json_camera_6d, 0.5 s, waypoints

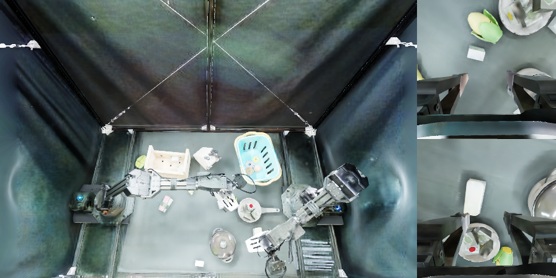R 215 427 993, -1 44 90, -97 21 -11, 41. L 61 293 1079, 5 54 84, 59 66 -46, 56. Camera 1225, 1 -44 -90
{"right": {"position": [0.215, 0.427, 0.993], "rotation": [0.243, 0.872, -0.426, -0.970, 0.215, -0.115], "gripper": 0.041}, "left": {"position": [0.061, 0.293, 1.079], "rotation": [0.806, -0.520, 0.282, 0.590, 0.665, -0.459], "gripper": 0.056}}

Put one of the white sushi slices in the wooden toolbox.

{"right": {"position": [0.216, 0.427, 0.993], "rotation": [0.243, 0.872, -0.426, -0.970, 0.215, -0.115], "gripper": 0.041}, "left": {"position": [0.072, 0.282, 1.110], "rotation": [0.927, -0.338, 0.164, 0.375, 0.825, -0.423], "gripper": 0.056}}
